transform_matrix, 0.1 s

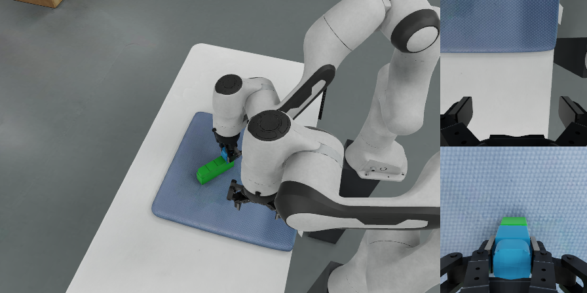R 472 -13 94, 0 -1 -100, -77 64 -1, 30. L 322 253 297, -2 0 -100, -100 -1 2, 85. Camera 296 645 1112, 17 -55 -82, -96 -29 0
right matrix: -0.635 -0.772 0.004 0.472 -0.772 0.635 -0.012 -0.013 0.007 -0.011 -1.000 0.094; gripper: 0.030
left matrix: 0.015 -1.000 -0.023 0.322 -1.000 -0.014 -0.002 0.253 0.002 0.023 -1.000 0.297; gripper: 0.085

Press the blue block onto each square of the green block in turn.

right matrix: -0.636 -0.772 -0.007 0.469 -0.772 0.636 0.001 -0.019 0.003 0.007 -1.000 0.140; gripper: 0.000
